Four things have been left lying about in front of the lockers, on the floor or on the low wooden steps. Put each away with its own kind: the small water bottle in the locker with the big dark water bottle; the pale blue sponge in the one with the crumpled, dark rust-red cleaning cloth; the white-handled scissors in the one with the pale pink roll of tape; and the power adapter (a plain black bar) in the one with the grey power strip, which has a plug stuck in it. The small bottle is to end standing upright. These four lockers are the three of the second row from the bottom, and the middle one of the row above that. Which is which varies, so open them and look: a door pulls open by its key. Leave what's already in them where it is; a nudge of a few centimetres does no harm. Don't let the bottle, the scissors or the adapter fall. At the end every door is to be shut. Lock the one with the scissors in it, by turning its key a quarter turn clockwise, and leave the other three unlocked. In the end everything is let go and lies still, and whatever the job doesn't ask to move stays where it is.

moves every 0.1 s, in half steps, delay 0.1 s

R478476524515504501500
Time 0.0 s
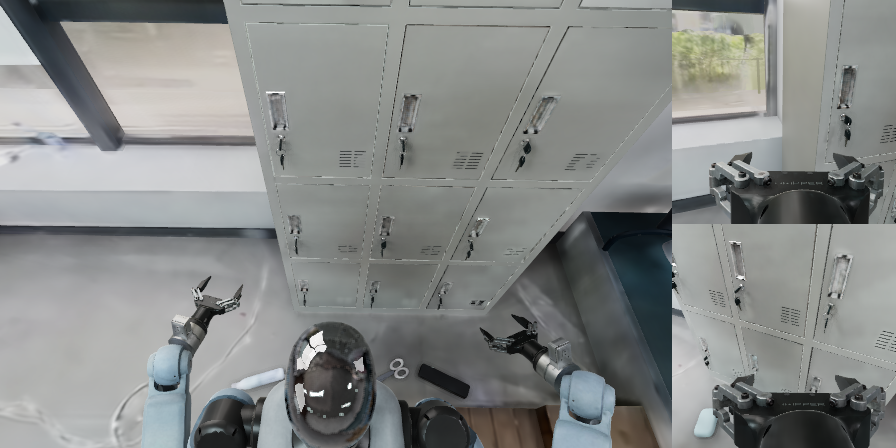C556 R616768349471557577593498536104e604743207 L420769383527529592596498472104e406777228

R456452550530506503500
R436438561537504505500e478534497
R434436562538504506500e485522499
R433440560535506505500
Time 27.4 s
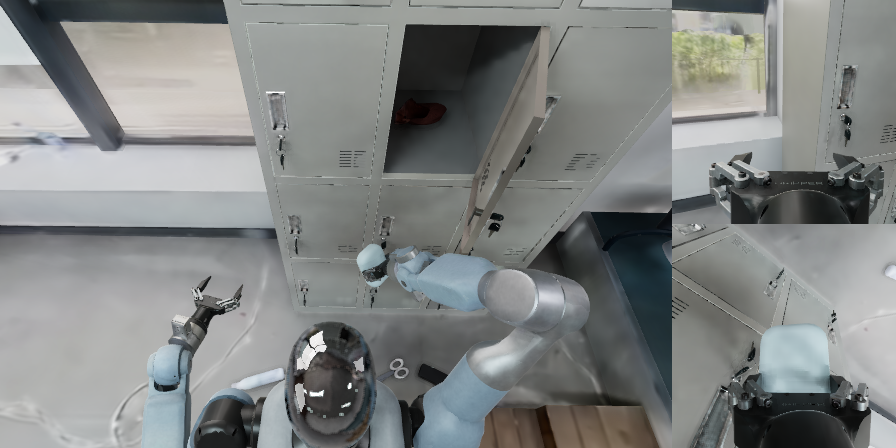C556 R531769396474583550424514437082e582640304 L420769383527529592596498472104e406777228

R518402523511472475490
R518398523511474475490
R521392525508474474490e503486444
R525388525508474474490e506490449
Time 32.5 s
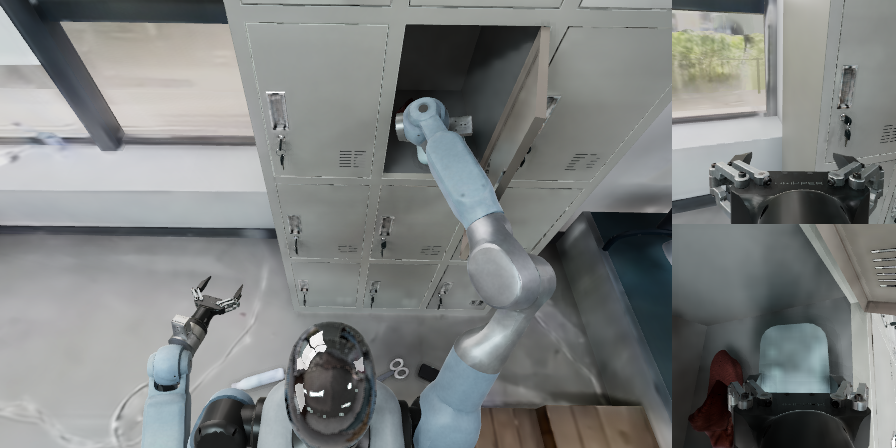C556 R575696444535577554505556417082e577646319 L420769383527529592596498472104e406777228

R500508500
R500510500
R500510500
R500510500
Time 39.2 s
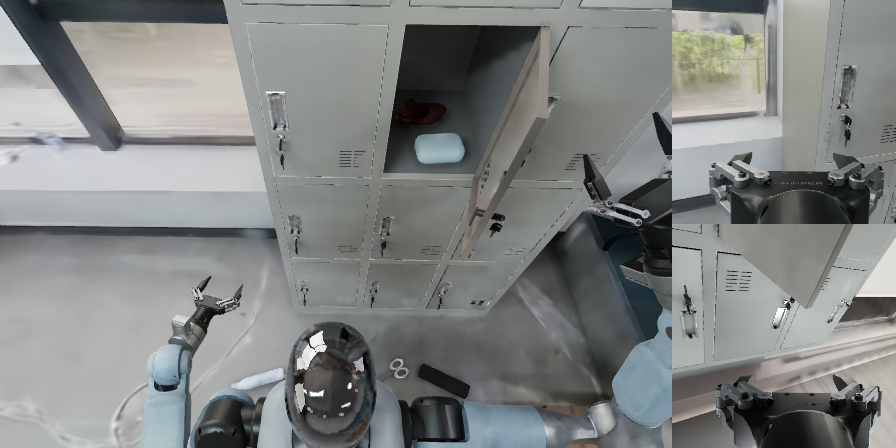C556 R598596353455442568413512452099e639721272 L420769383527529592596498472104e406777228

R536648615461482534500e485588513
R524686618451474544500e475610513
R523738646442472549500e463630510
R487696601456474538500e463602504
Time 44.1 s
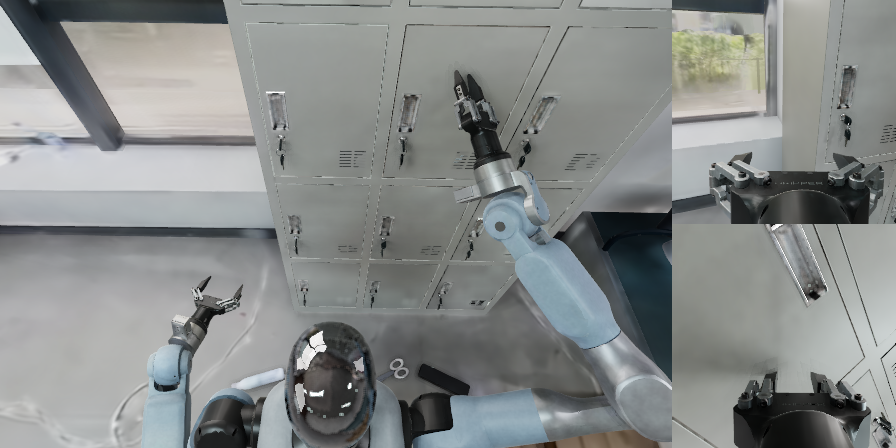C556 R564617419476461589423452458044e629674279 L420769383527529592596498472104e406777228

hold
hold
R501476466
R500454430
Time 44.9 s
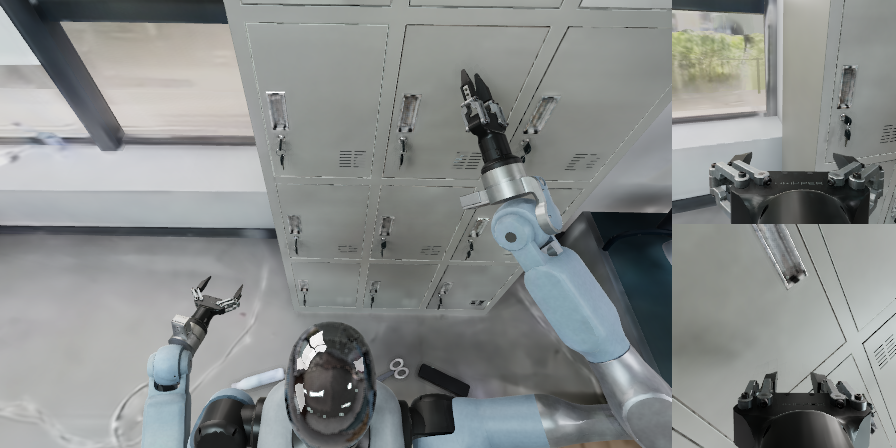C556 R564611410476460589423453458044e629674276 L420769383527529592596498472104e406777228

hold
R458528506493496498500e494488508
R353602515475490494500e474458536
R233710508453480484500e449426574
R298664495466482486500e462450557
R295724465456480481500e453456574
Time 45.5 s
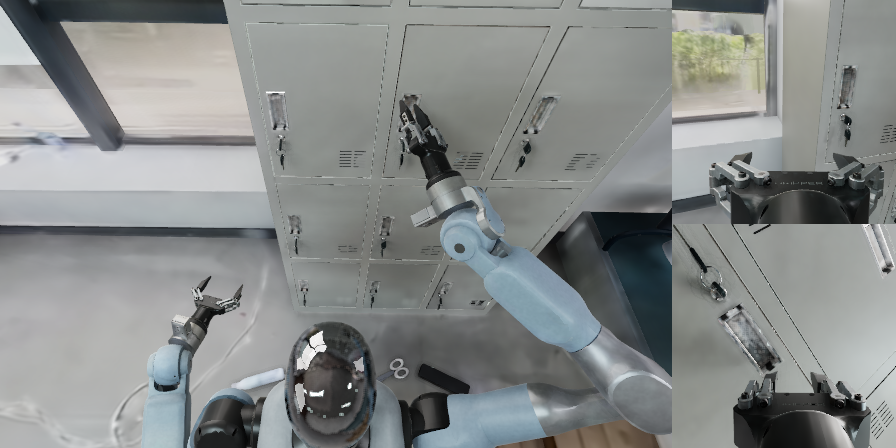C556 R528640412465483592423449462044e623666286 L420769383527529592596498472104e406777228

R274808423436482479500e433452609
R321740424455480477500e447466581
R389692412464484480500e459486568
R426656423468492485500e464490558
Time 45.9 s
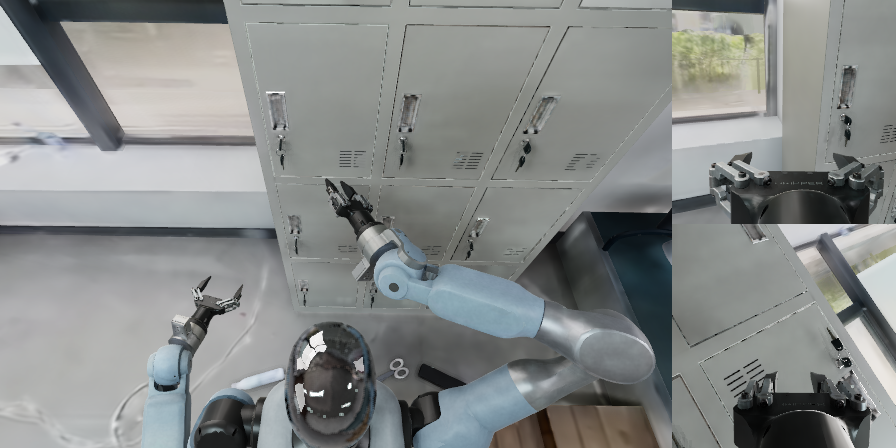C556 R495690397457522588419447474044e613659301 L420769383527529592596498472104e406777228

R447606442481490487500e475494538
R489518487
hold
hold
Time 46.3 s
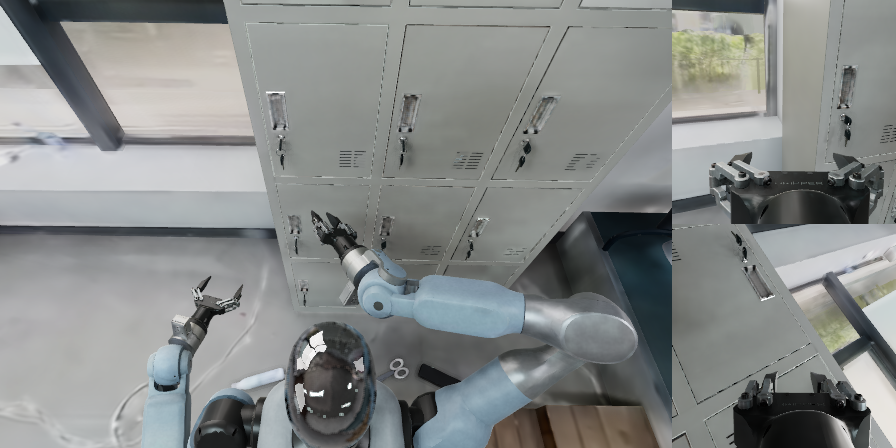C556 R491698393456528585418449474044e609659307 L420769383527529592596498472104e406777228

hold
R498508507497500499500e495500510
R493532530493504492500e478500537
R487564557486508482500e453502574
R476598575479510473500e430514605
R468624582475512468500e412532628
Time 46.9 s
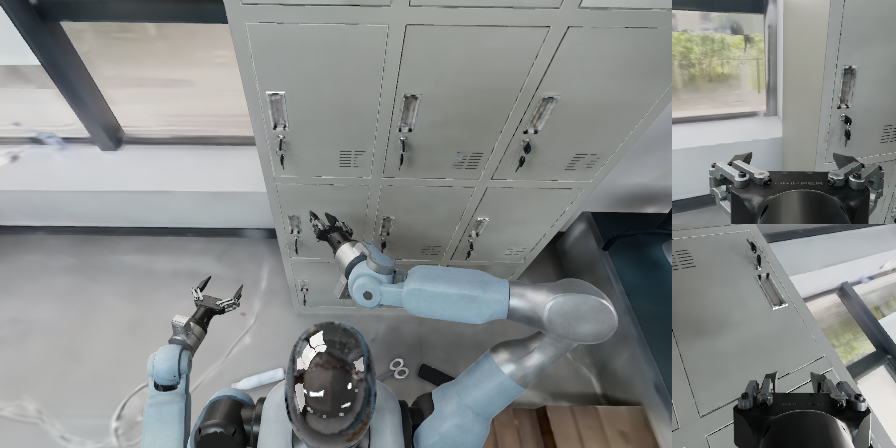C556 R488711402464541584411458482044e601661319 L420769383527529592596498472104e406777228

R459648579474512465500e395558642
R449662568472510465500e386586641
R442670549470510468500e382608627
R442666530471508470500e383624606
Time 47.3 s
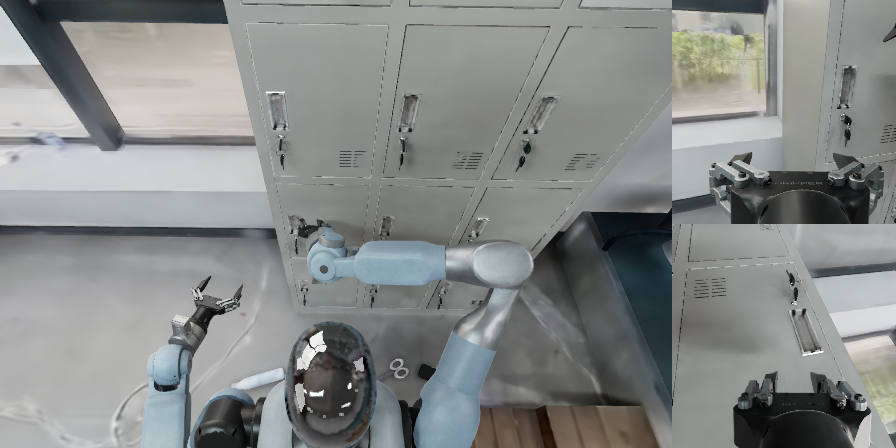C556 R479744415484563576402482495044e579675344 L420769383527529592596498472104e406777228

R446654507474508473500e392626582
R452632495478508478500e405616557
R460600486482504485500e427592535
R479560492489504493500e459558518
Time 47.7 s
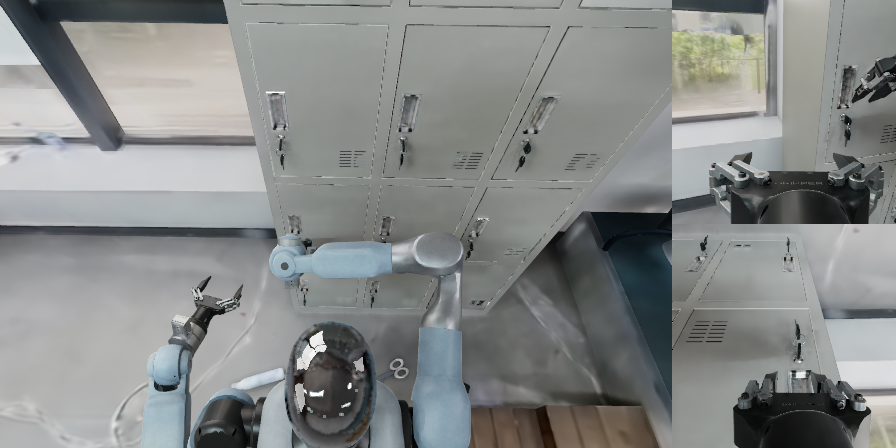C556 R469771414499576565400499500044e561695358 L420769383527529592596498472104e406777228

R493522498e483524506
R498502501
hold
hold
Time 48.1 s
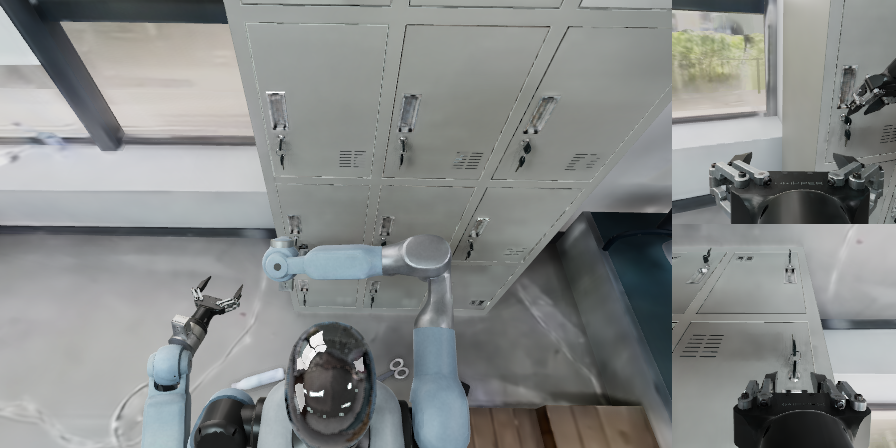C556 R468774414501577564400500502044e557703360 L420769383527529592596498472104e406777228

hold
R494516519e493522504
R489550550e489566510
R492566553e489578510
R501544527e495546504
R500512506
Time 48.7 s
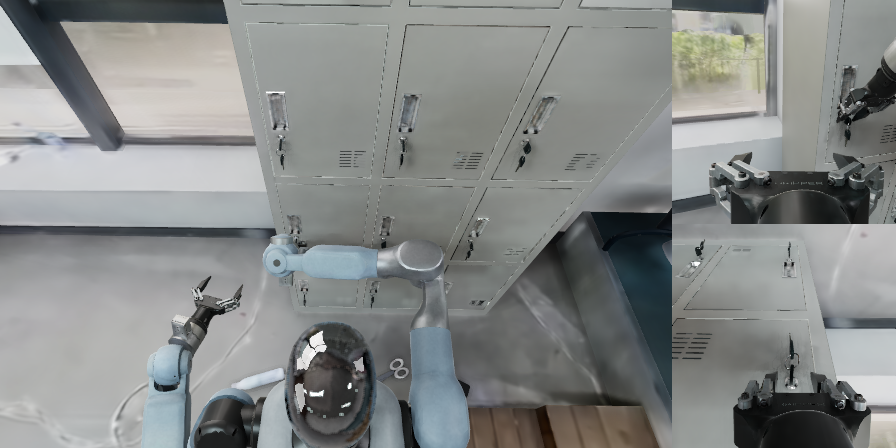C556 R467783422501577564400500502044e556711361 L420769383527529592596498472104e406777228

hold
hold
hold
R498500501500500500460
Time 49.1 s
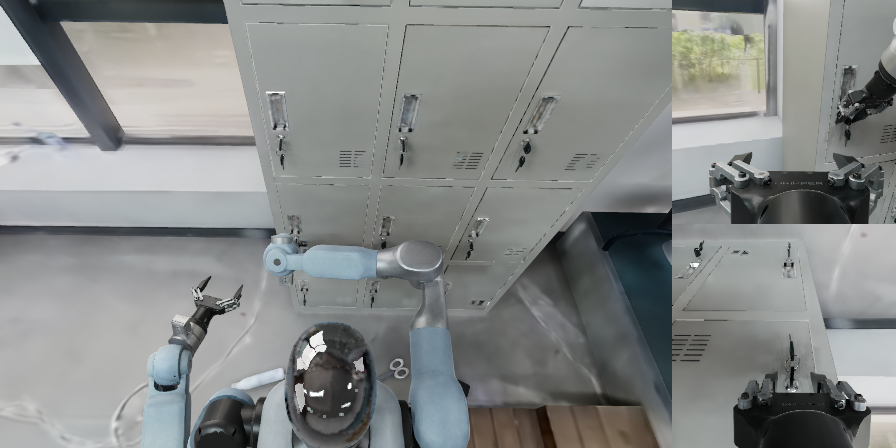C556 R467782422501577564400500502044e556712361 L420769383527529592596498472104e406777228

R498500501500500500460
R500500500500500500467
R500500500500500500487
R493498498501498502494
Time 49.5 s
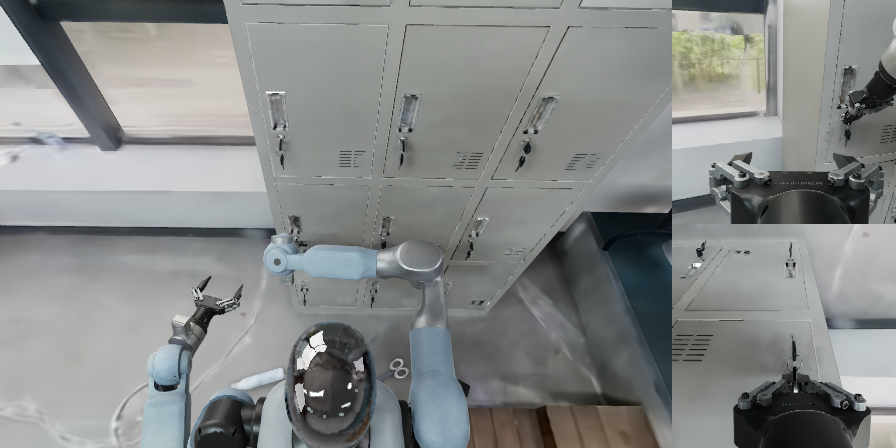C556 R468782422502577564400500502006e557712361 L420769383527529592596498472104e406777228

R493498498501498502494
R493498498500498500494
R494498487500492500494
R496500474500486500494
R497500465500484500494
R499498465500484500494e525462494
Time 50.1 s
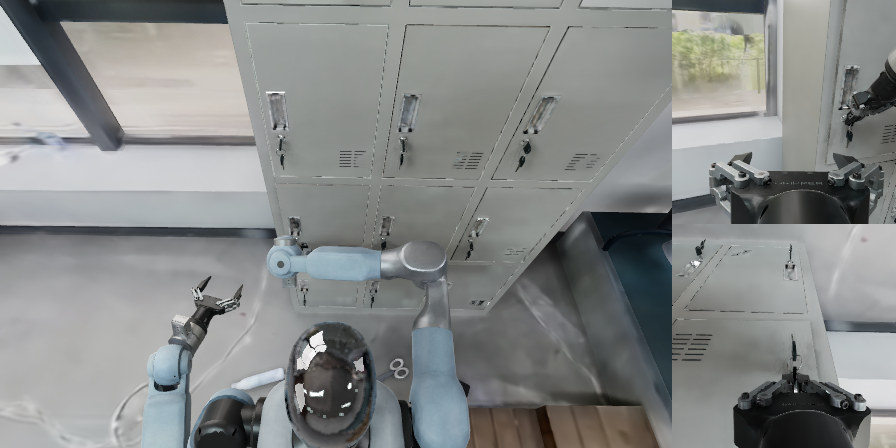C556 R468782419498577564400500496006e560710360 L420769383527529592596498472104e406777228

R499498465500482500494e523454494
R499498473500486500494
R499498473500488500494
R503498470500486500494
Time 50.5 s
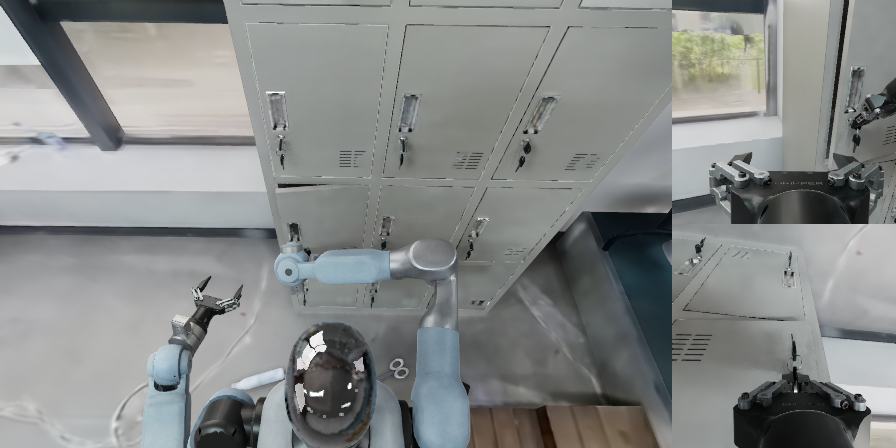C556 R469782414492577563401500487006e565706359 L420769383527529592596498472104e406777228

R503498465500484500494
R506498466500484500494e527476491
R506498466502484499494e527474491
R504498475502488499495
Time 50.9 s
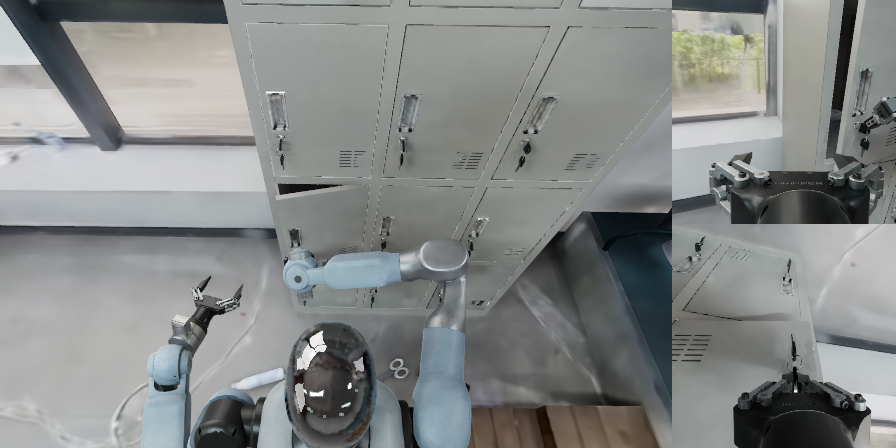C556 R470782408485577562403500477006e570704358 L420769383527529592596498472104e406777228

R504498475500488500494
R508498472500486500494
R511498469500484500494
R511498469500484500495
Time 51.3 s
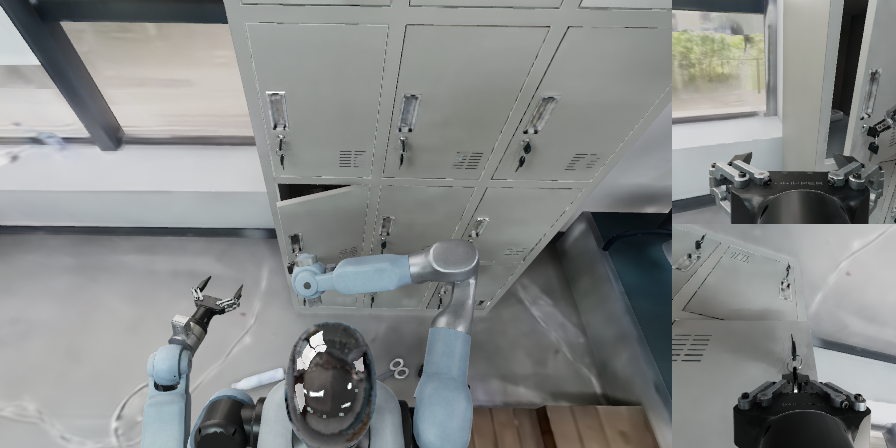C556 R472782403479577560405499468006e576702356 L420769383527529592596498472104e406777228

R511498469499484498495
R509498476501488497495
R510498478502488499495
R513498475500486500494
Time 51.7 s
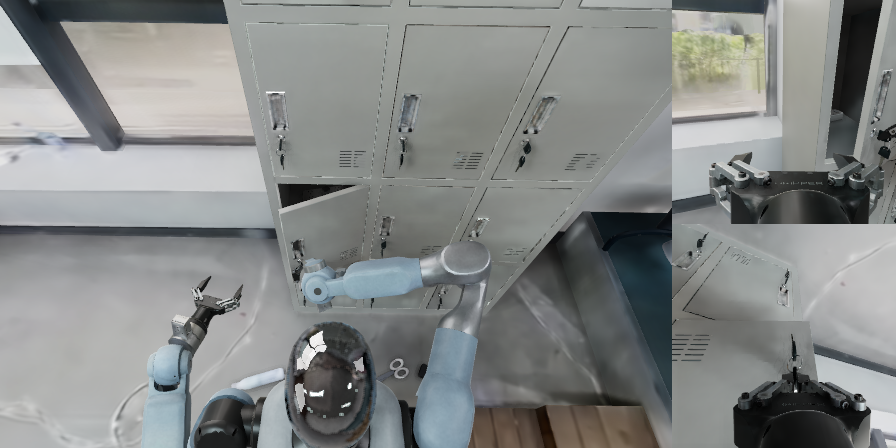C556 R474783398473577558409500458006e583701354 L420769383527529592596498472104e406777228

R516498472500484500494
R516498472500484500495
R517498473500486500495
R513498481502490499495
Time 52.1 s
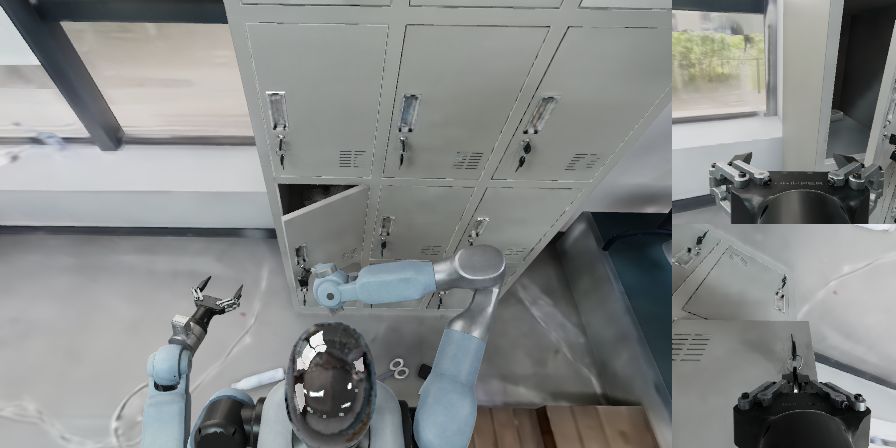C556 R477783393468577555413499450006e589701351 L420769383527529592596498472104e406777228

R515498480502490499495
R518498477500486500495
R522498476499486498495
R522498478501486497495
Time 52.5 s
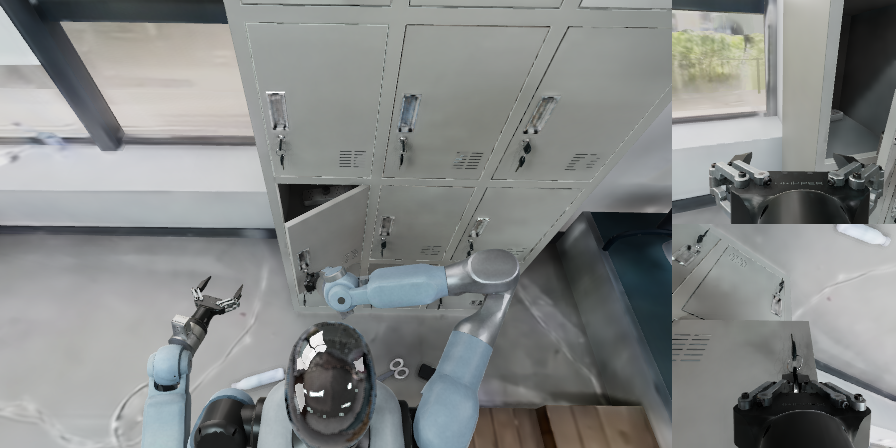C556 R480783389463577552418499443006e596700348 L420769383527529592596498472104e406777228

R522498478502486499495
R516498484500490500495
R516498486500490500495
R522498482502488499495
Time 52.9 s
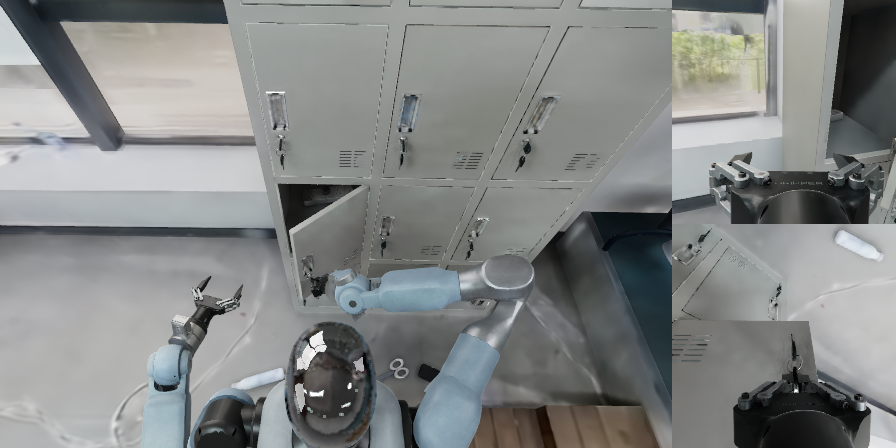C556 R483783385458577548424499435006e603700343 L420769383527529592596498472104e406777228

R525498481502486499495
R525498481502486499495
R526498483500486500495
R519498487499492498495
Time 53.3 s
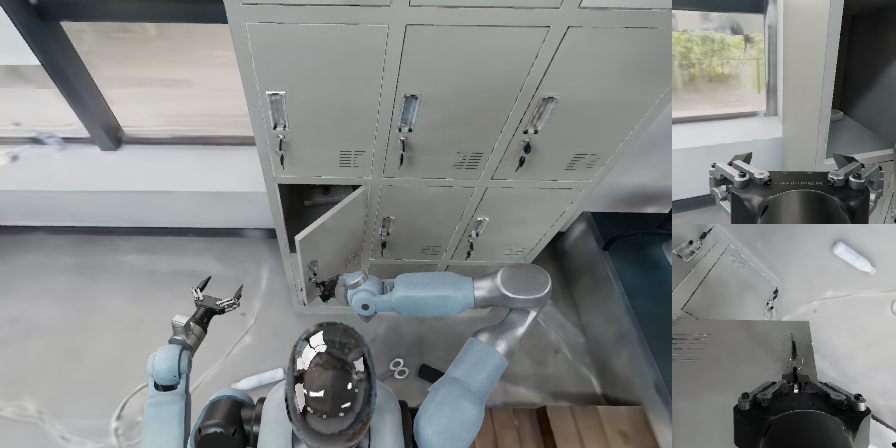C556 R487783380453577544431499427006e610700338 L420769383527529592596498472104e406777228

R520498489501492497495
R523498488502488499495
R529498486500486500495
R529498486500486500495
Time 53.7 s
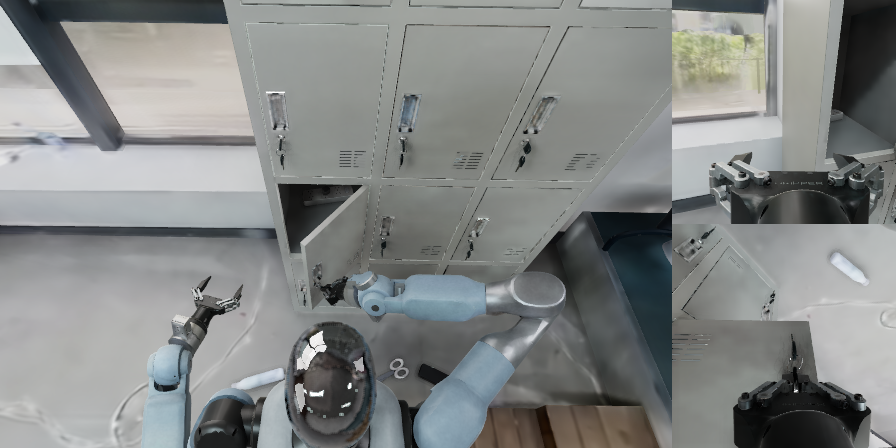C556 R491783377450577539438499422006e615700332 L420769383527529592596498472104e406777228

R528498489502488499495
R521498493502492499495e515476474
R523498494502492499495e512470473
R527498493502488499495
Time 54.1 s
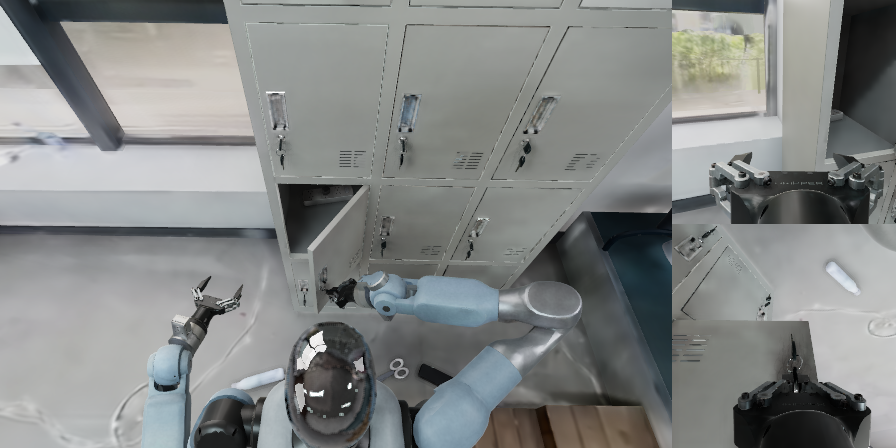C556 R495783374446577535445499417006e621699325 L420769383527529592596498472104e406777228

R531498492502486499495
R531498492502488499495
R530498494502488499495e517480467
R522498497502492499495e507474477
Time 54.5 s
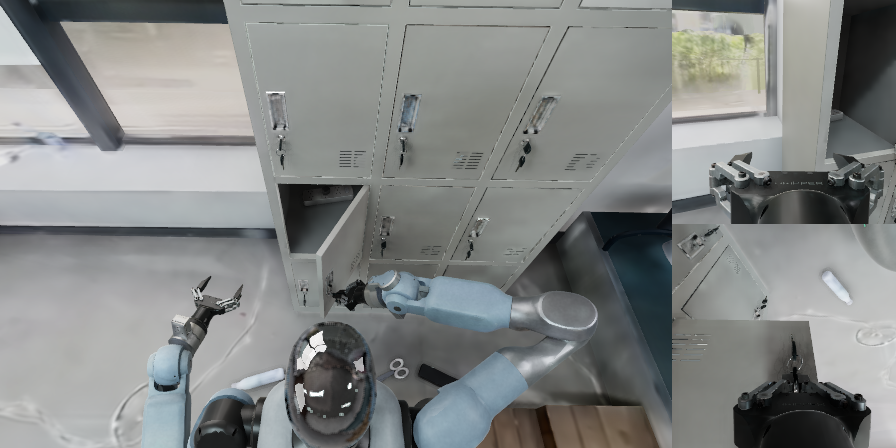C556 R501783371443577529454499411006e625698319 L420769383527529592596498472104e406777228

R525498498499492498495
R529498499500488500495
R529498499502488499495
R527498499502492499495e509484476
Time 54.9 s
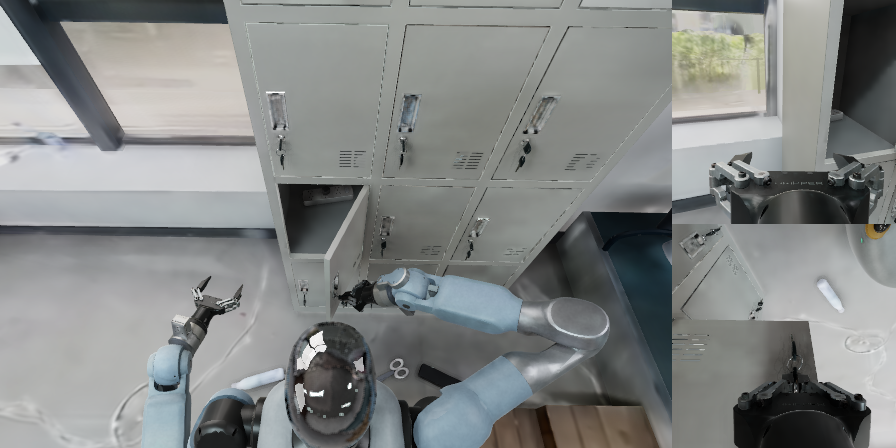C556 R506783369440577523463499407006e627695313 L420769383527529592596498472104e406777228

R526498502502492499495e506480479
R524498503502492499495
R520498504502494499495
R518498504502496499495
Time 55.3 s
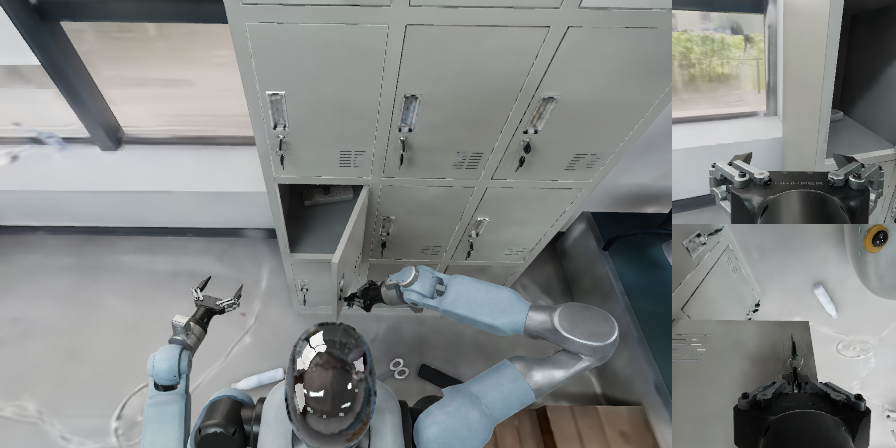C556 R509783368439577520468499405006e629693310 L420769383527529592596498472104e406777228

R518498504502496499495
R517498507500494500495e501486491
R515498508e497484492
R515498508502496499495
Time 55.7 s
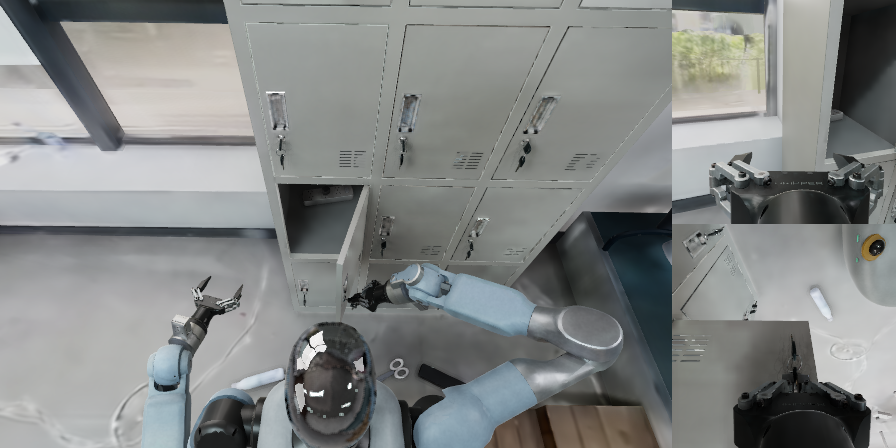C556 R512783367438577516472498404006e630693308 L420769383527529592596498472104e406777228

R515498508
R515498508502498499495
R513498508502496499495
R513498508
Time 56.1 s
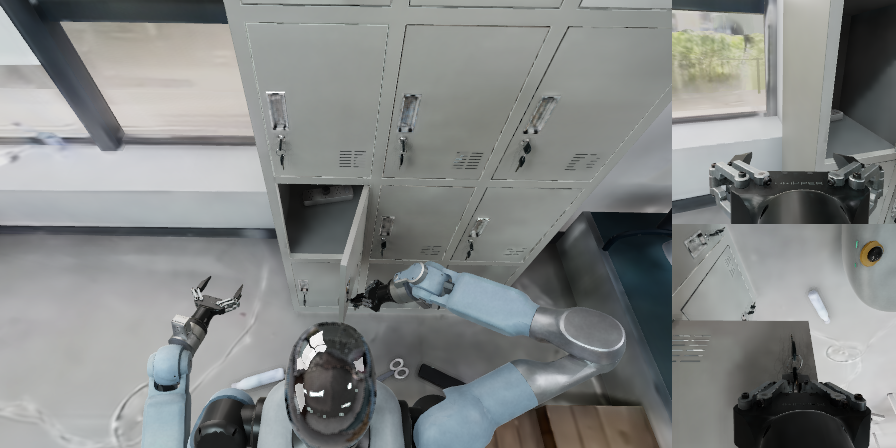C556 R514783367438577514476499403006e630692307 L420769383527529592596498472104e406777228

R513498508502498499495
R515498508502496499495
R515498508
R513498508502498499495
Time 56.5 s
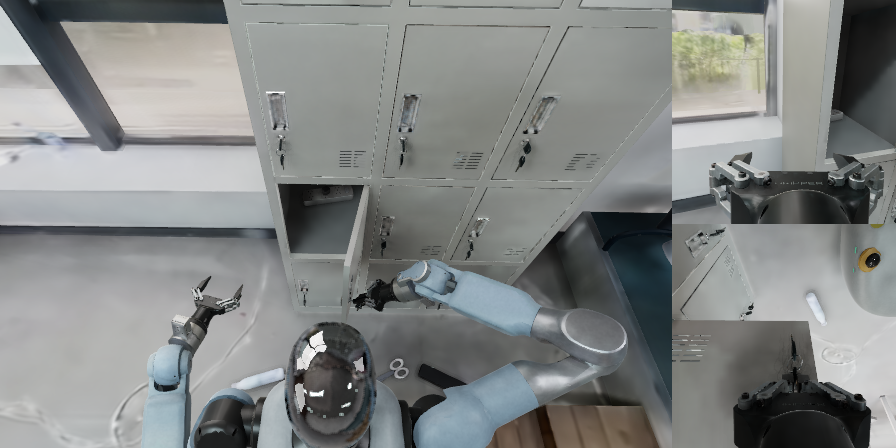C556 R516783366437577512479499402006e630692306 L420769383527529592596498472104e406777228

R513498508502496499495
R513498508
R509498510
R506498511
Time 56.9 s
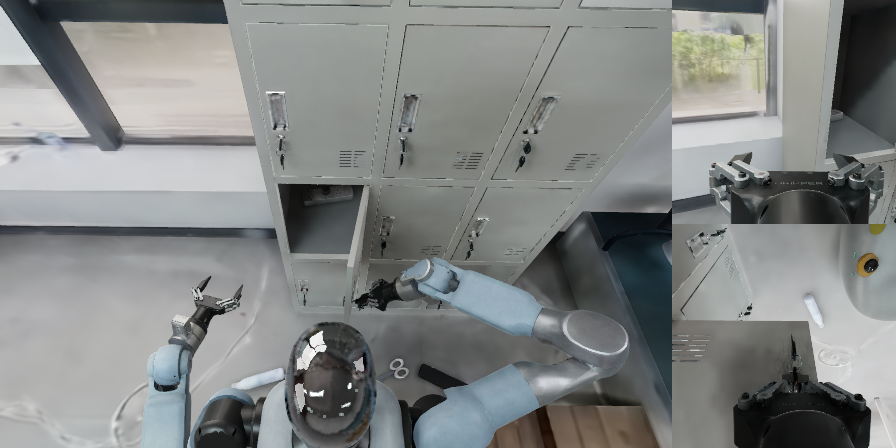C556 R517783366437577511482499402006e631692305 L420769383527529592596498472104e406777228

R505498509
R505498509
R505498509
R503498509
R503498509
R503498509
R505498509502500499540
R505496509502500499540
R523470501501500502540
R539448485501500502540
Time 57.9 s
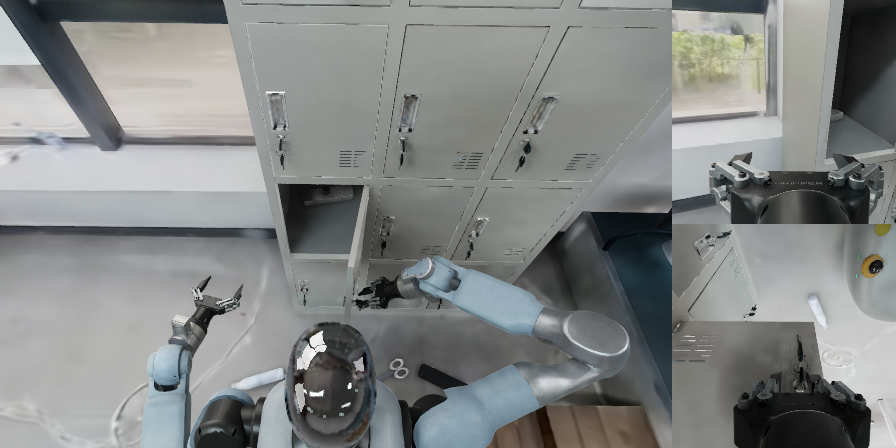C556 R520780367437577511481499402045e631693303 L420769383527529592596498472104e406777228

R529462492500500500540
R504486492500498500528
R498500494500498500513
R498502494
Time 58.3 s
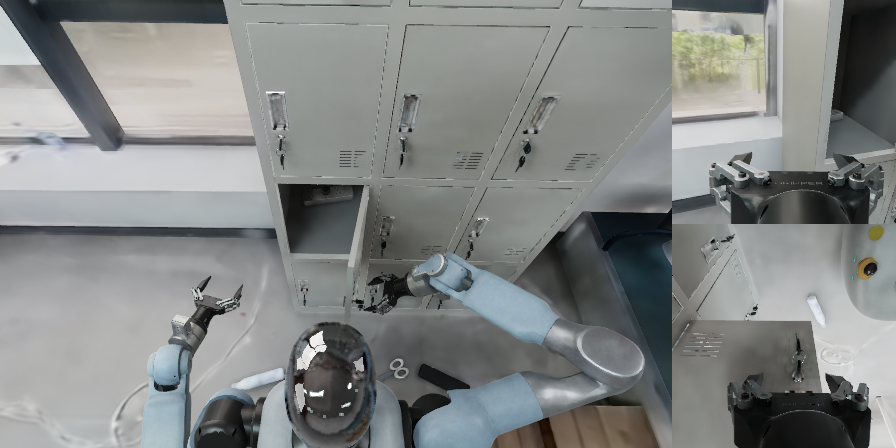C556 R524775367437577513481500402084e634694297 L420769383527529592596498472104e406777228

R497502492
R497502492
R498502494
hold
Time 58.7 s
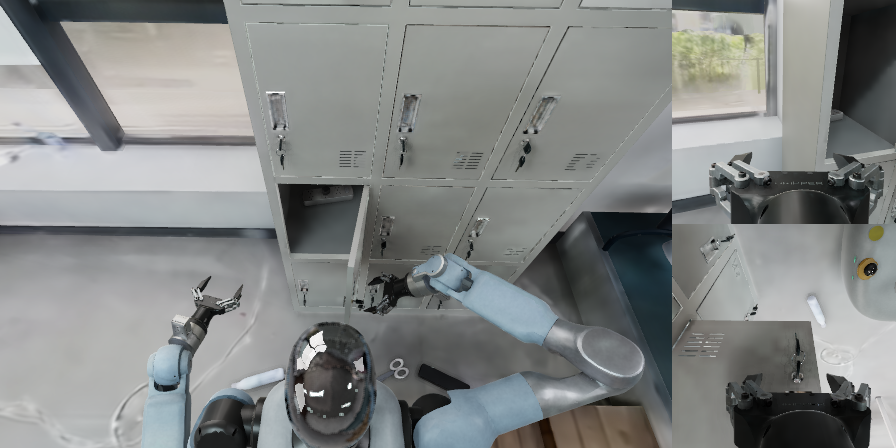C556 R524776366437577512481500402085e634695296 L420769383527529592596498472104e406777228

R523528511486520509500e508520487
R588600532459566522500e527562453
R659678528437602525500e534592419
R652676496442586517500e524574425
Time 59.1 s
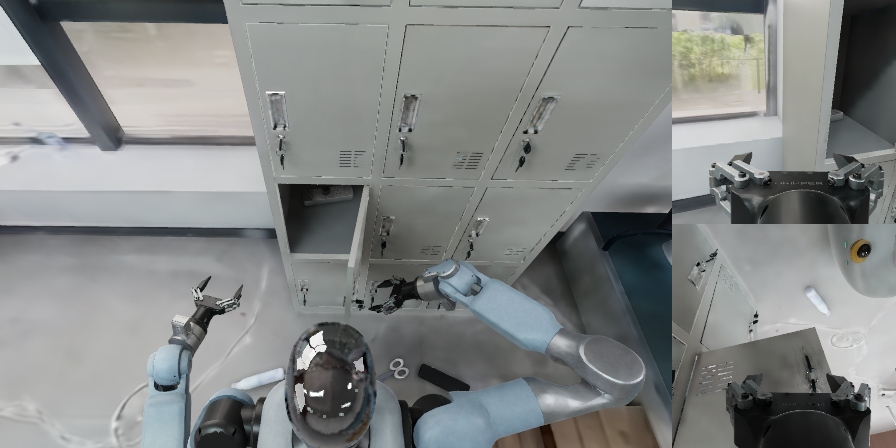C556 R539793371434572520446473420085e637702291 L420769383527529592596498472104e406777228

R577592485473540507500e509532463
R518522496494508500500
R501498504
hold
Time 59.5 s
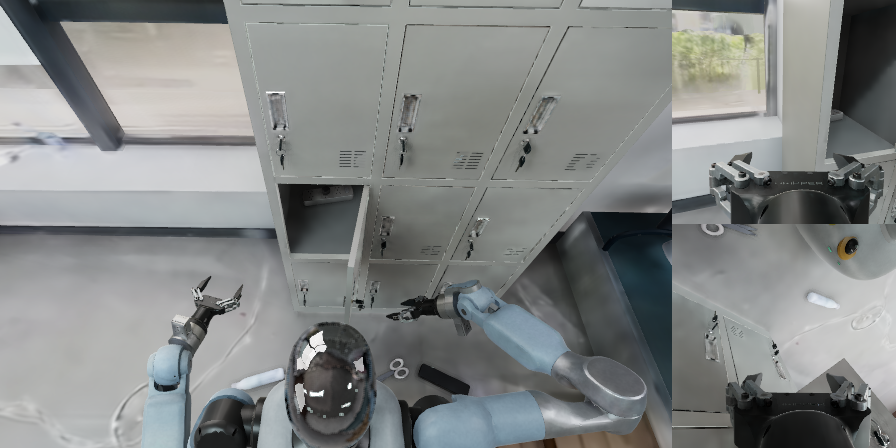C556 R548804369435573522435462434085e639708284 L420769383527529592596498472104e406777228

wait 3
Re500500500
R500504500497504503500e501500502
R500508500495506504500e500498506
R504518499491508503500e497498511
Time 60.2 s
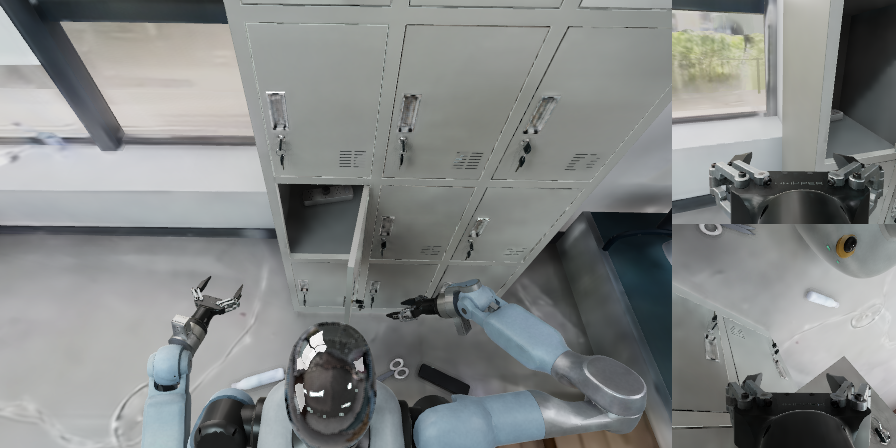C556 R548804370435572522434460437085e639708285 L420769383527529592596498472104e406777228

R504520501487510506500e497498516
R507524502485514507500e497496518
R509528503484516508500e496496520
R511534501480518509500e496496525
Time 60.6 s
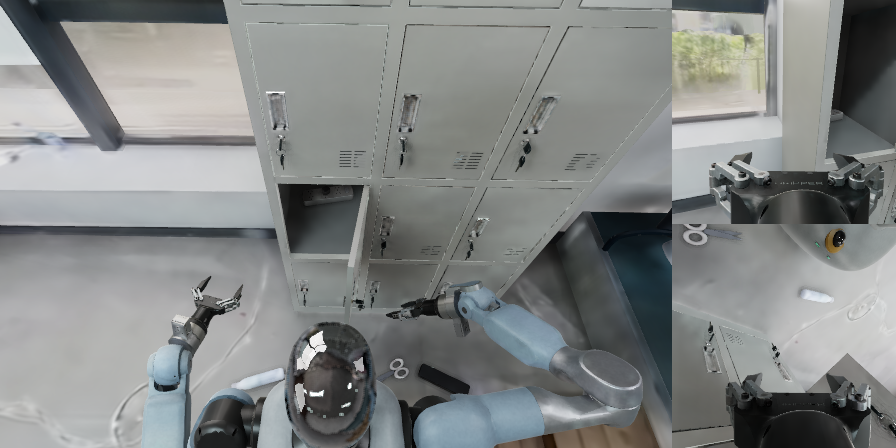C556 R549808370433571521431450448085e638707288 L420769383527529592596498472104e406777228

R514540504478522509500e494498527
R517546507477524508500e493500530
R521550508477526508500e492500532
R525554511475530508500e490502535
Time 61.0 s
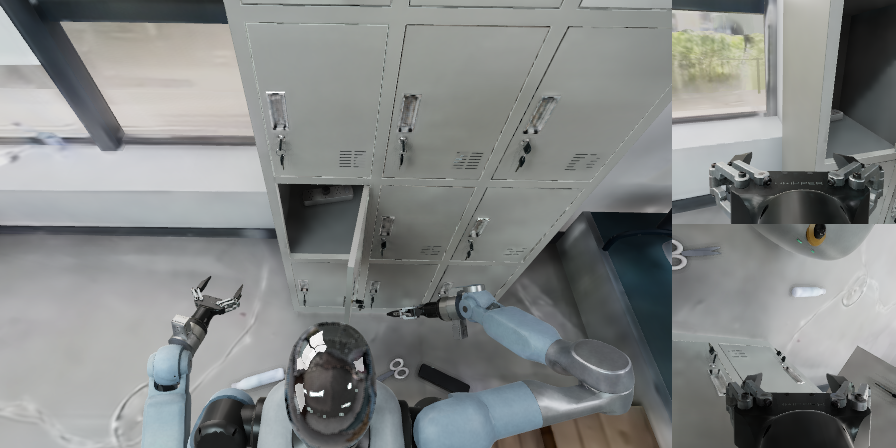C556 R551815372431569522428438469085e637707294 L420769383527529592596498472104e406777228

R531562511473532507500e489504537
R535568511473534507500e488508540
R540572512472536505500e488510542
R546580510472538503500e487514542
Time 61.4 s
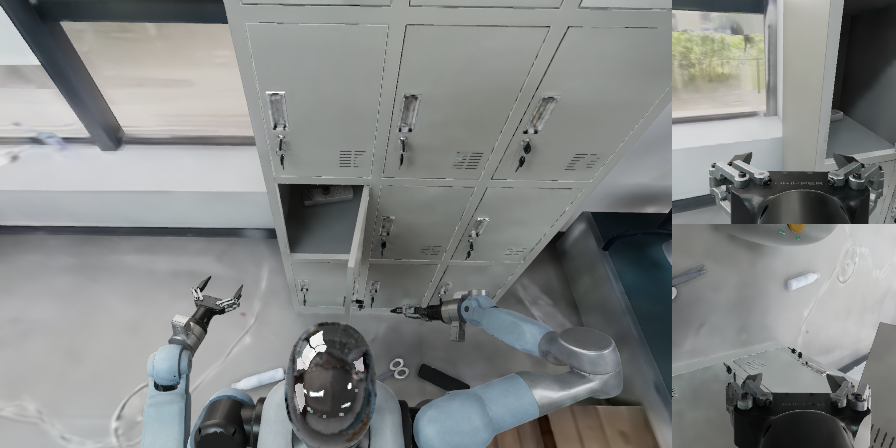C556 R557827376432569525429430501085e635708302 L420769383527529592596498472104e406777228

R550582511473538501500e485518543
R558590508472540499500e483520544
R561592507474540498500e481524544
R566598501473542496500e480530542
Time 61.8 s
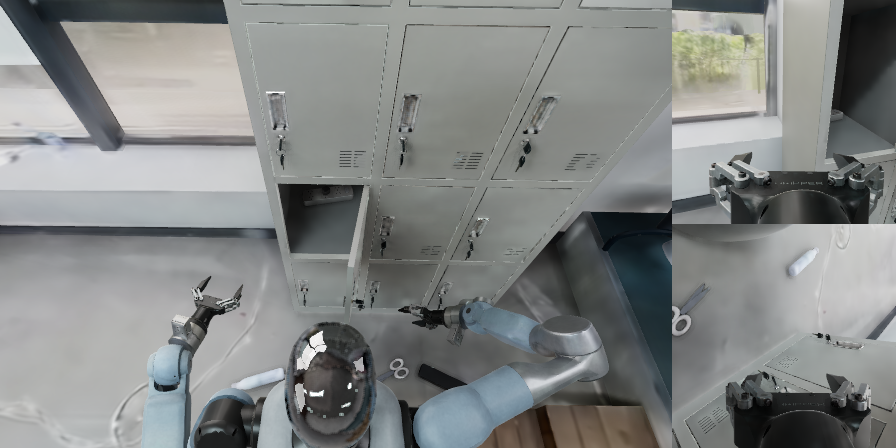C556 R567843380439573531435432534085e631712311 L420769383527529592596498472104e406777228

R568600496473542496500e480534542
R571602491475542494500e478538541
R576602488474542492500e477540539
R574602482476542491500e476544535
